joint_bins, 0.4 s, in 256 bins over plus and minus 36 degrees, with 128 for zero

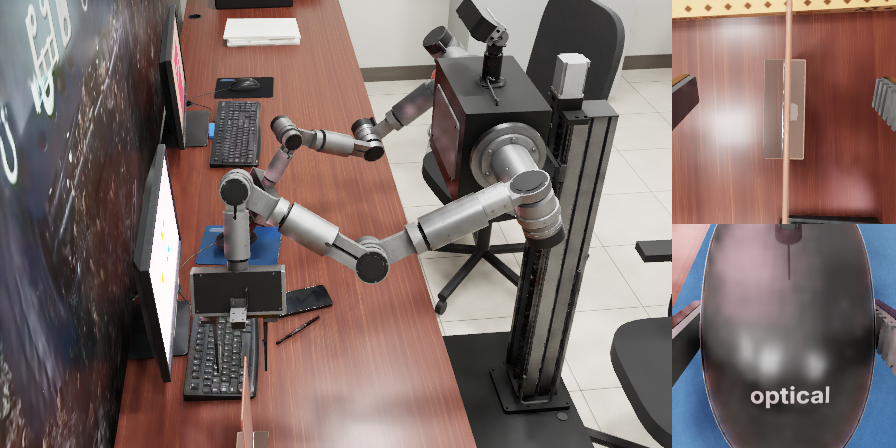R joints 140 -87 -111 -68 15 83 6, 577 -193 46, 51 11 -85, 22 -98 1, 62. L joints -158 -84 111 -56 1 122 -90, 557 521 274, 3 38 -92, 100 -5 1, 74. Camera 502 1558 1272, -9 -82 -56, -99 11 0

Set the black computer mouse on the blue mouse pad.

120 137 130 126 133 120 122 57 128 128 128 128 128 128 128 204
